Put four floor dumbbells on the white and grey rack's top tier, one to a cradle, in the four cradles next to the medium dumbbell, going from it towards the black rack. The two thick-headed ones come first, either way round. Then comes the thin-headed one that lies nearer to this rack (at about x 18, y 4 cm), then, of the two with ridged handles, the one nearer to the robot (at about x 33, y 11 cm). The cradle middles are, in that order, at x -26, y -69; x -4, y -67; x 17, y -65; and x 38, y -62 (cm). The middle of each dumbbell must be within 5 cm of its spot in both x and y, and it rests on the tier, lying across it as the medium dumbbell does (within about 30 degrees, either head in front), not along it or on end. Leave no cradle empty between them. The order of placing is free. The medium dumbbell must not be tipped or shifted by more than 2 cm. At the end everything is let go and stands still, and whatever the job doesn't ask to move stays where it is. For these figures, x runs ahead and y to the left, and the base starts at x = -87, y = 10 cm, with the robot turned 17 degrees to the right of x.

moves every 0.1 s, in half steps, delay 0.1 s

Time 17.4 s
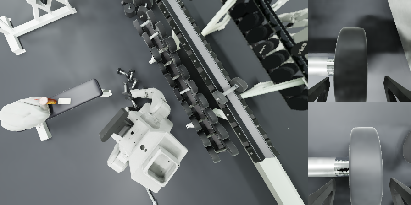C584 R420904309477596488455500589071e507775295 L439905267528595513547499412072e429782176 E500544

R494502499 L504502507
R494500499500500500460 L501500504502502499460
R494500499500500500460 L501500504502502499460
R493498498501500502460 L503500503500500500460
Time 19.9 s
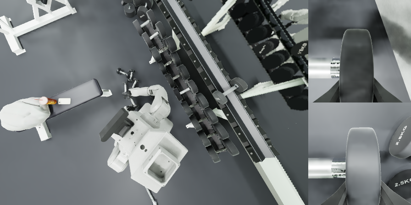C584 R420886310477597489455499589034e520771304 L438886268527595513546499411034e424781166 E500544

R444454460485498513490 L501430592526500497490
R441458460485496513490 L501434592526498497490
R441458460485496513490 L501436592526498497490
R441458460485498513490e488504492 L500436591524498498490
R441458460486498514490e488504492 L500436591524498498490
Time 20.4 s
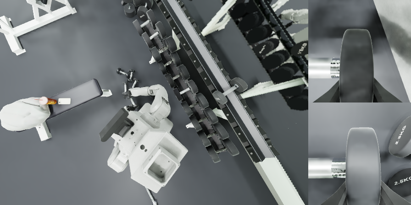C584 R421885310477597489455499589034e521771304 L438885268528595513546499411034e424781165 E500544

R441458460486498514490 L498436592526498497490
R441458460486496511490 L499436594526498497490
R440456461486496511490 L499434594526498497490
R440456461486498514490 L499434594526498497490
R440456461486498514490 L499434594526498497490
R440456461486496514490 L499434594526498497490
R440456461486496514490 L499434594526498497490
R440456461485496513490 L499434594526498497490
R442452467486496509490 L498426595525496495490
R445446470488494505490 L498420595525494492490
